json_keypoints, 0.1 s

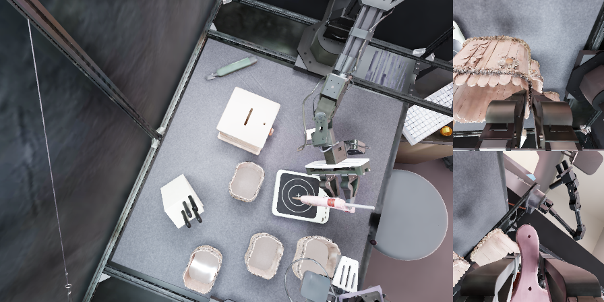R -128 33 216, -58 76 -31, -57 -11 81, 22. L -111 232 196, 36 6 -93, -3 100 5, 3. Camera 135 148 914, 7 -20 -98, -94 -35 0
{"right": {"points": [-58.8, -57.8, 253.2, -115.8, 35.4, 199.2, -140.1, 30.8, 233.5]}, "left": {"points": [-154.3, 225.0, 307.5, -111.8, 243.6, 196.3, -111.1, 220.9, 195.1]}}

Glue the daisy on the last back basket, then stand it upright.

{"right": {"points": [-46.3, -66.9, 212.0, -108.0, 25.8, 166.3, -118.9, 24.7, 183.1]}, "left": {"points": [-169.2, 231.9, 290.8, -121.1, 246.2, 181.4, -120.9, 226.2, 180.6]}}
